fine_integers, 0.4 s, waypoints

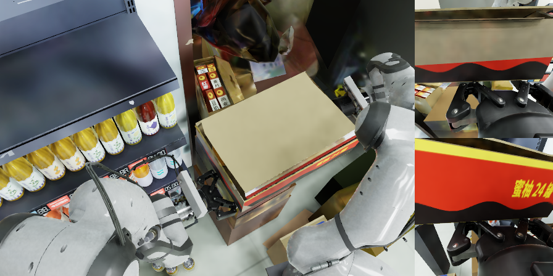R 465 -448 -293, -3 99 -11, 100 4 5, 88. L 312 -147 -297, 19 -97 -13, -98 -19 -2, 89. Camera -12 47 660, 47 -14 -87, -29 -96 0
46537,-44796,-29271,-12409,-13462,-11636,8849,31248,-14679,-29659,14447,-12114,12918,8880

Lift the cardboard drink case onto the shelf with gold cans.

46978,-42014,-19639,-11837,-13788,-11166,8846,29881,-12703,-19960,15096,-11742,13229,8880
